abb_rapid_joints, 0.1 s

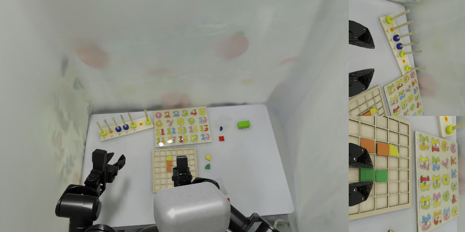R joints -15 -14 51 -99 -59 35 -60, 427 18 20, 64 6 -77, 9 -100 0, 24. L joints 18 20 21 -145 27 73 -7, 422 304 188, 78 -14 -61, -18 -98 0, 39. Camera 3 19 1287, 50 3 -87, 3 -100 -1
T_ROB_R: MoveAbsJ [-15.3,-13.8,50.8,-98.8,-58.8,34.9,-60.4], vmax, fine, tool0;
T_ROB_R: g_MoveTo 23.5;
T_ROB_L: MoveAbsJ [18.4,20.1,21.1,-144.9,27.0,72.5,-6.9], vmax, fine, tool0;
T_ROB_L: g_MoveTo 39.2;

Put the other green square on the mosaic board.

T_ROB_R: g_MoveTo 15.0;
T_ROB_L: g_MoveTo 39.5;
